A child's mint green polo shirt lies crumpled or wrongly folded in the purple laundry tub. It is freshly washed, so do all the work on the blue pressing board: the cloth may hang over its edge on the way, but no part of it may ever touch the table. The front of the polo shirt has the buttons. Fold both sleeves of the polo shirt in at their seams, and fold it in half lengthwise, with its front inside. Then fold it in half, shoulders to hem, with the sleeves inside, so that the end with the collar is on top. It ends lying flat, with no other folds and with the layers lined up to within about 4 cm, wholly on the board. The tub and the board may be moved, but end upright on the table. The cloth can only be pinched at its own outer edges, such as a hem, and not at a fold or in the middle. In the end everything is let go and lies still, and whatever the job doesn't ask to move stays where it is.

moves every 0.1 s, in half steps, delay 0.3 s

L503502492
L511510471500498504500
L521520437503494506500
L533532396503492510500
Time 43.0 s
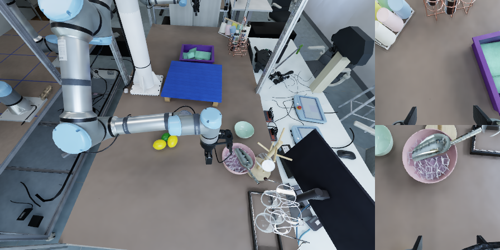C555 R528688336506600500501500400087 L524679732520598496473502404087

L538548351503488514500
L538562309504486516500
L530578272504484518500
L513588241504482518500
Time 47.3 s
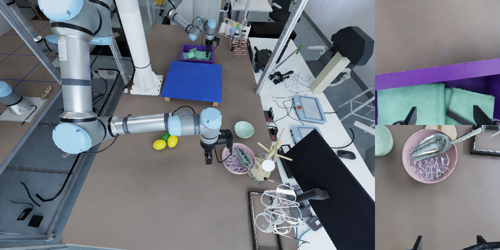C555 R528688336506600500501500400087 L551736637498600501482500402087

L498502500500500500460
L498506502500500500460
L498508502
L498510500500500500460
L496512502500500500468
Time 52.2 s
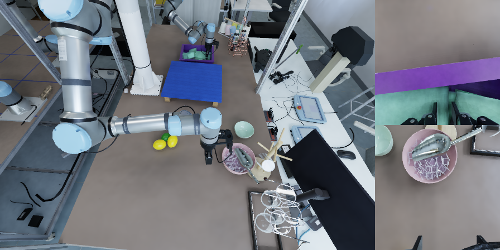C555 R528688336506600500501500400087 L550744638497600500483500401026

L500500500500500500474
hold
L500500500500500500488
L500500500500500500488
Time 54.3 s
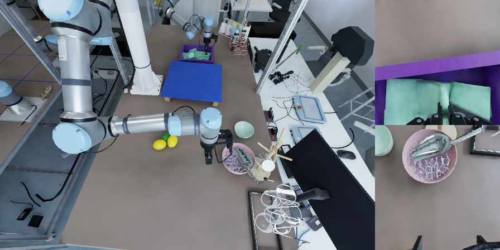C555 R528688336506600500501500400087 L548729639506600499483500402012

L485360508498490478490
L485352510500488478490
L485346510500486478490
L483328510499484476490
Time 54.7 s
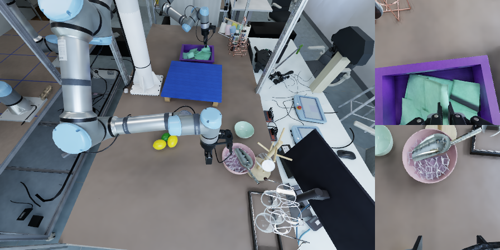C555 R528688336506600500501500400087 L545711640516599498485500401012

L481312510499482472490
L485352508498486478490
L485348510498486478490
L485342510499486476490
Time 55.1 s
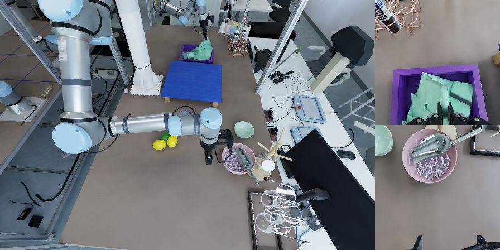C555 R528688336506600500501500400087 L543692641526597498490501400012

L483326510499484474490
L484312504499482472490
L488352503500486478490
L491348495499484476490
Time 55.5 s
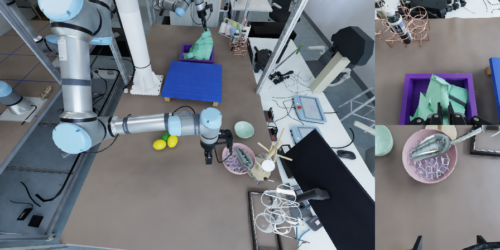C555 R528688336506600500501500400087 L542673642535594499496501400012

L499356476500476480490
L508354459500466482490
L519360432501454488490
L527370411499444492490
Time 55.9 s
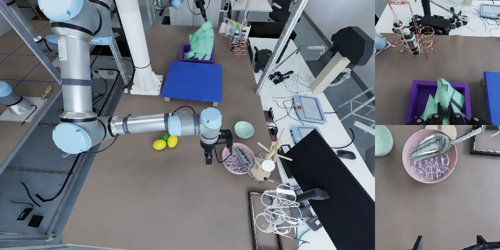C555 R528688336506600500501500400087 L540655642543590502502501400012

L535380394500438496490
L540386381500436498490
L543392373500434500490
L544394367500432500490
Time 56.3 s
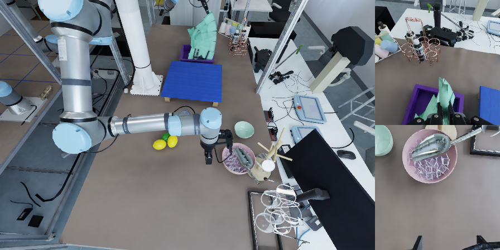C555 R528688336506600500501500400087 L542637635548587510521500402012

L544396363500432500490
L543396361502432500490
L543396361502432500490
L543396361502432500490
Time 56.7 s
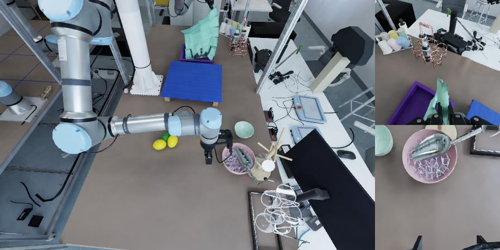C555 R528688336506600500501500400087 L548624620544587523546500411012

L543396361502432500490
L543396361500432500490
L543394361500432498490
L544394363500432498490
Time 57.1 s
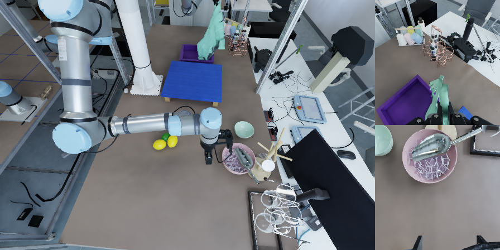C555 R528688336506600500501500400087 L554612604536587535569500428012

L543394361500432498490
L544394363500432500490
L544396363500432500490
L546396362500432500490
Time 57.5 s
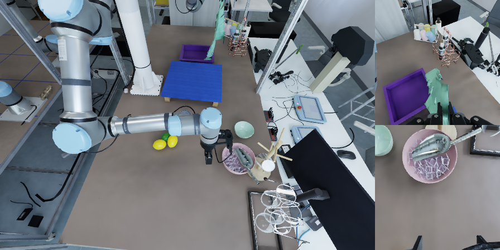C555 R528688336506600500501500400087 L559602589526587542585500447012

L533420396500448500490
L522444427500464500490
L512468459500480500490
L506482479500490500490
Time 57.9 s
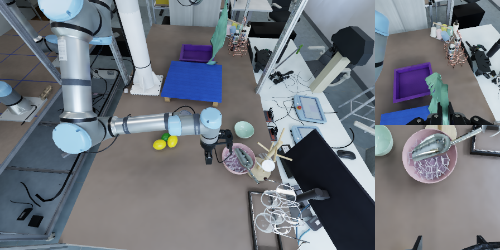C555 R528688336506600500501500400087 L565588571512587548597500476012

L503490490
L502494496
L500496498
hold
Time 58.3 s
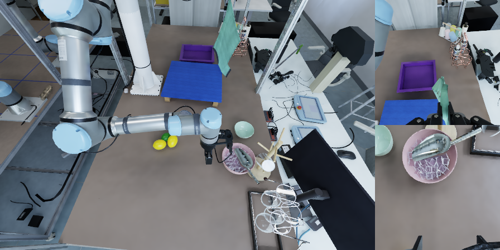C555 R528688336506600500501500400087 L567583564506587550599500488012

hold
hold
hold
hold
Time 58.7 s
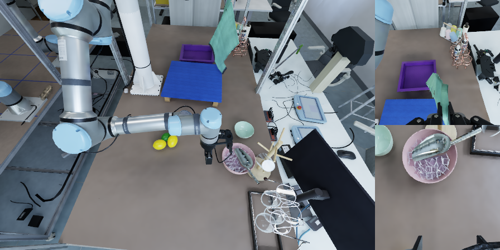C555 R528688336506600500501500400087 L567582564505587550599500489012

hold
hold
L500504502
hold
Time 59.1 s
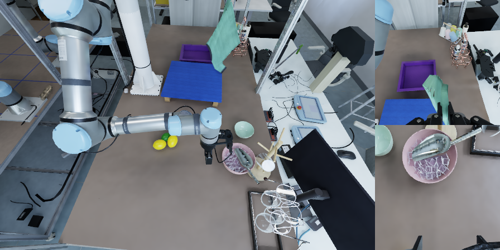C555 R528688336506600500501500400087 L567582563506587549599500488012

hold
hold
hold
hold
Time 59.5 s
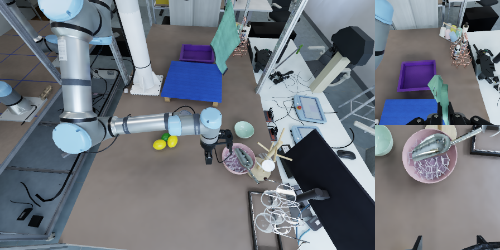C555 R528688336506600500501500400087 L567582564506587549599500488012

hold
hold
hold
hold
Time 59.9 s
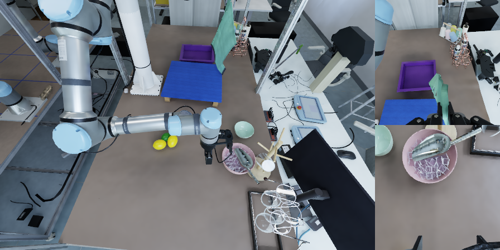C555 R528688336506600500501500400087 L567582564506587550599500488012

hold
hold
hold
hold
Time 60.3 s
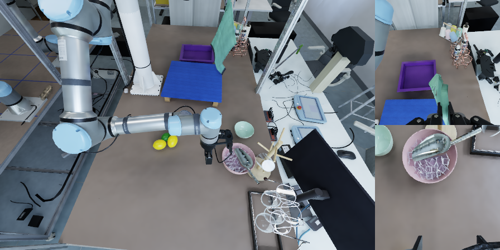C555 R528688336506600500501500400087 L567583564506587550599500488012

hold
hold
hold
hold
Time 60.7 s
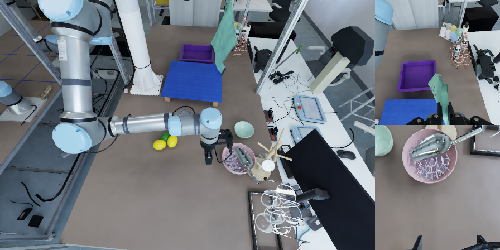C555 R528688336506600500501500400087 L567583564506587550599500489012

hold
hold
hold
hold
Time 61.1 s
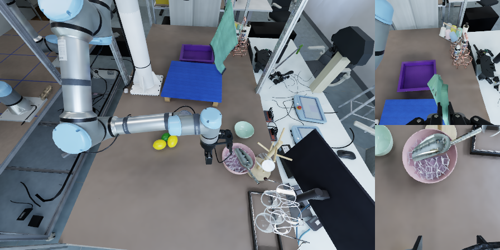C555 R528688336506600500501500400087 L567583564506587550599500488012

hold
hold
hold
hold
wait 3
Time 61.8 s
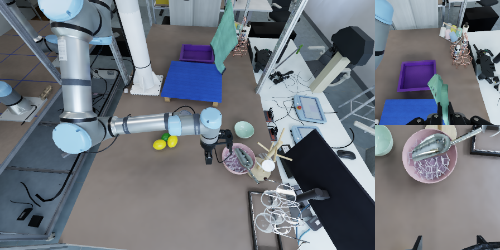C555 R528688336506600500501500400087 L567582564506587550599500488012

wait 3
R507498505500498500500
R526494521502490500500
R555488546504478500500
R591480581508462501500
R625468619512446501500
R658456660514432501500
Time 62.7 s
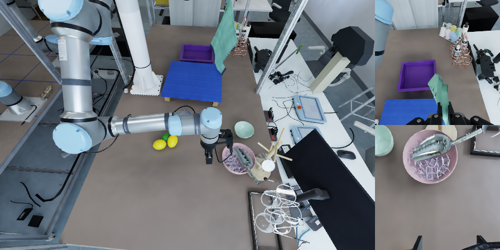C555 R529688337506600500502500400087 L567582564506587550599500488012

R682440702518418498500
R647450669514434499500
R654436703516426496500
R660420738520418496500
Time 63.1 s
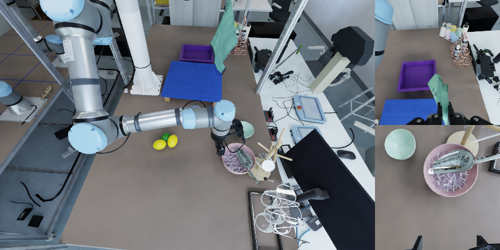C555 R540685347506600504518503402087 L567582564506587550599500488012

R626434698516434496500
R636414741519422494500
R596434683515442494500
R605412732519428492500
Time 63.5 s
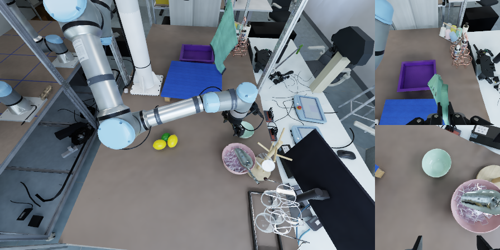C555 R562677373504599514551510415087 L567582564506587550599500488012

R578432681513446495500
R586406738519430492500
R562426686513446495500
R568398744519432490500
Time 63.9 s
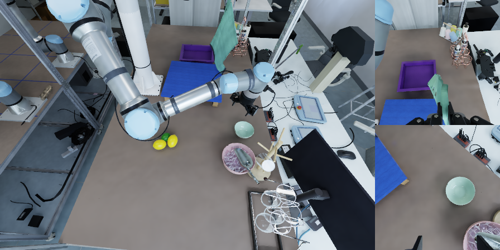C555 R576668398501598522573514433087 L567582564506587550599500488012

R548420690515448492500
R548392744521434490500
R532416690517450492500
R528390740521436490500
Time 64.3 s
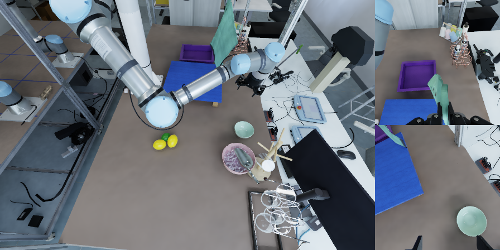C555 R585658423498596528588515455087 L567582564506587550599500488012

R518414685517452490500
R510390728521440488500
R501370757523434486500
R496392712519446488500
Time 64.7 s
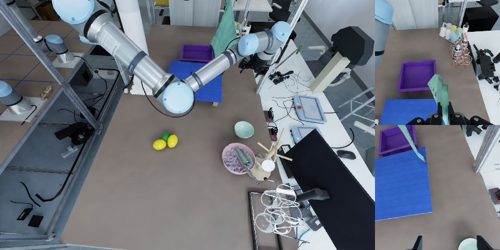C555 R590646449494594534597514478087 L567582564506587550599500488012

R486380727521444488500
R475378720523444488500
R469380715523446488500
R466390691521452488500
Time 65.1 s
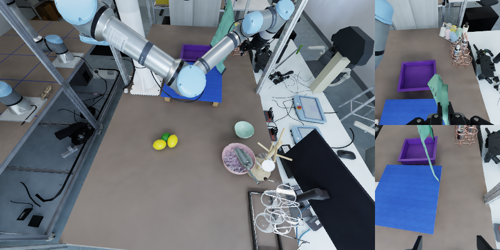C555 R591635472490591539599510501087 L567582564506587550599500488012

R470414648515464490500
R478442599511476493500
R486466558506486495500
R491482531504492498500
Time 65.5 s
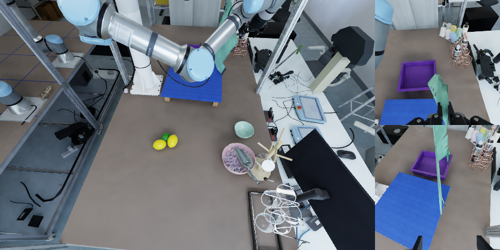C555 R588621498485588545597504524087 L567582564506587550599500488012

R496492517
R497496510
R499498506
R498498504
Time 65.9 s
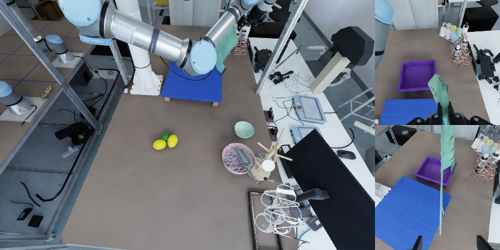C555 R586614509484587547594500533087 L567582564506587550599500488012

hold
hold
hold
hold
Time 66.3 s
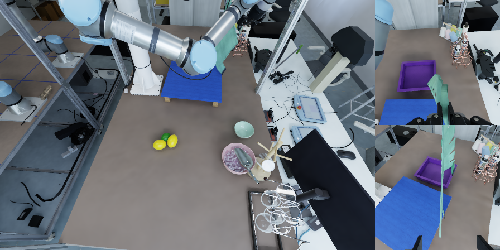C555 R586613510483587547594500534087 L567582564506587550599500488012

hold
R496512502500502500468
R494522505500502500468
R491534509500504500468
R489544507
R487548509498506500482
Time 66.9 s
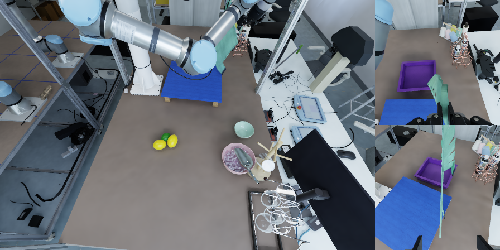C555 R586613510483587547594500534087 L567582564506587550599500488012

R487548509
R487548509
R489546507500504500500
R489544507
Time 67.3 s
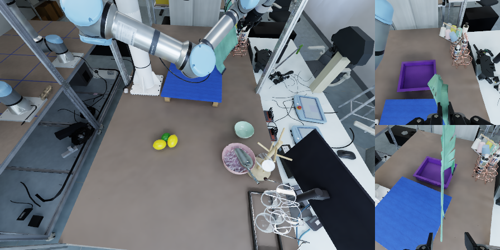C555 R584617511484587547595500533055 L567582564506587550599500488012

R491540509
R491538509500504500500
R493534509
R493532507
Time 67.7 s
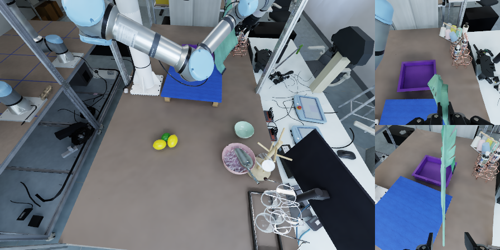C555 R583623513485587547595500531055 L567582564506587550599500488012

R495528507
R494526505
R496524504
R496520502
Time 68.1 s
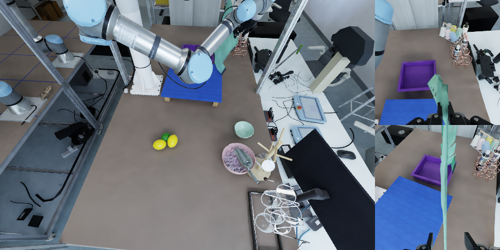C555 R582627514485587548595500530055 L567582564506587550599500488012

R496518502
R498516502
R498516504
R498514504
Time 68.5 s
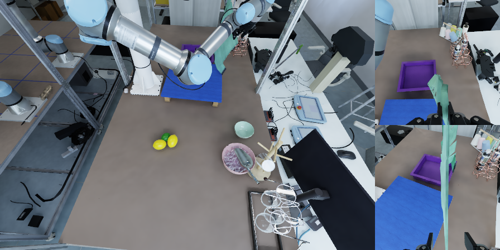C555 R581629515485587548596500529055 L567582564506587550599500488012

R498514502
R500514502
R500514500
R500514500
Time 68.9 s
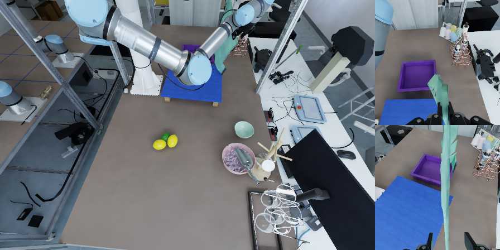C555 R581630516485587548596500530055 L567582564506587550599500488012

R500514500
R500512500
R500512500
R500512500
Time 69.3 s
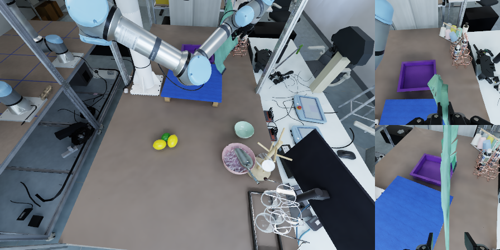C555 R581631517485587548596500530055 L567582564506587550599500488012

R500512500
R500512500
R500512500
R500512500
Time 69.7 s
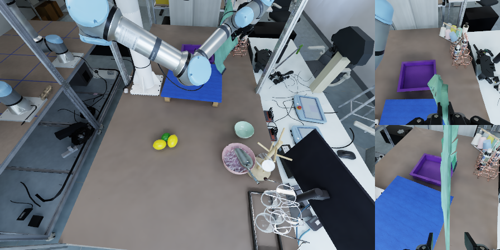C555 R580632517485587548596500530055 L567582564506587550599500488012

R502512498
R502510498
R502508496
R502506496
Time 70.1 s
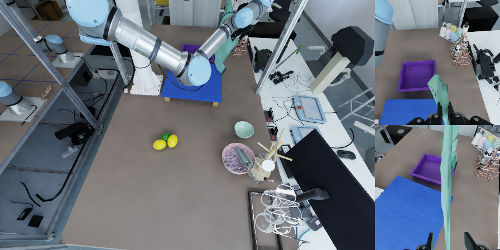C555 R580633518485587548596500530055 L567582564506587550599500488012

R502506496
R502506496
R502504496
hold
hold
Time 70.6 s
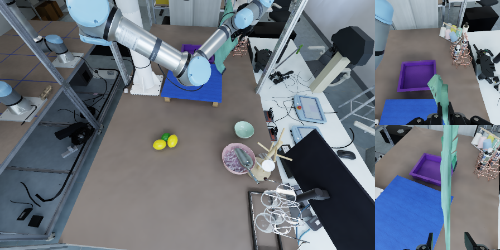C555 R580634518485587548596500529055 L567582564506587550599500488012

hold
hold
R500498502500500500460
R500498502500500500460
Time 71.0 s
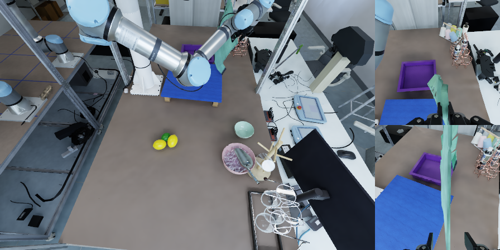C555 R580634517485587548596500529055 L567582564506587550599500488012

R500498502500500500460
hold
R498498502500500500460
R498498502500500500475
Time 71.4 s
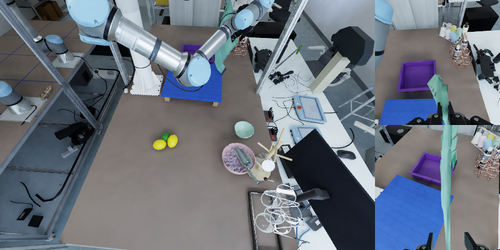C555 R580635517485587548596500529048 L567582564506587550599500488012

R498498502500500500485
R498498502500500500485
R498498502500500500488
R500498502500500500488
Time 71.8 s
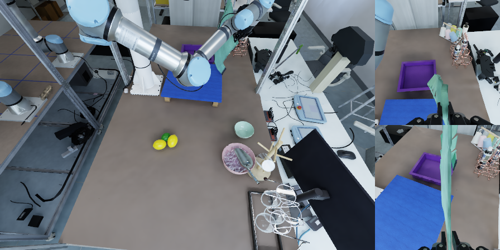C555 R581635517485587548596500529014 L567582564506587550599500488012

R500498500500500500488
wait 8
R501492490494504501490 L510506497496500500490
R502484482488510499490 L519512494492500501490
R503476474484514500490 L529518491488502501490
R507468467480516498490 L535522490484502502490
R505470471482514498490 L531520491486502501490
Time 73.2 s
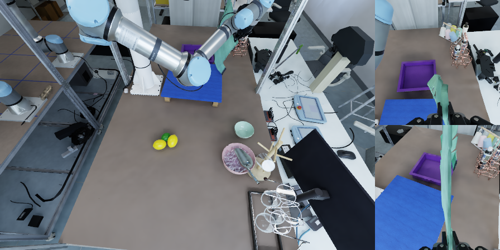C555 R580634517485587547596501529013 L567583564506587549599500488012

R505470469480514498490 L531522491484502504490
R505468467480514498490 L533522490484502504490
R506466465478516498490 L535524490484502504490
R506464463478516498490 L537524490482502504490
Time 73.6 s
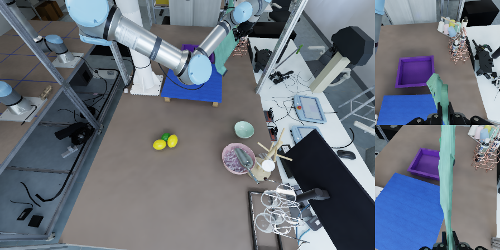C555 R581631514488590541597502523013 L571585562506589544599500488012

R505468469480514498490 L531522491486502501490
R505468469480514498490 L531522491484502502490
R505468467480514498490 L533522490484502502490
R506466465478516498490 L535524490484502502490
